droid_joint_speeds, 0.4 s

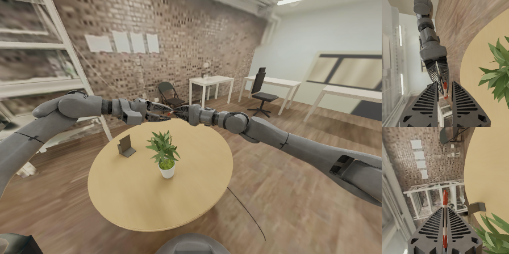R joints -1 -51 -60 -116 165 5 -15, 636 108 382, 59 80 -14, -20 -3 -98, 8. L joints 30 62 5 -100 7 -45 -46, 576 134 394, 49 -81 -34, -14 31 -94, 38. Base. Camera 49 27 657, 84 -1 -54, 0 -100 1

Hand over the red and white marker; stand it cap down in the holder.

[0.00, 0.00, 0.00, 0.00, 0.00, 0.00, 0.00, 1.00, -0.04, 0.00, 0.03, 0.03, 0.00, -0.03, 0.00, 1.00, 0.000, 0.000, 0.000]
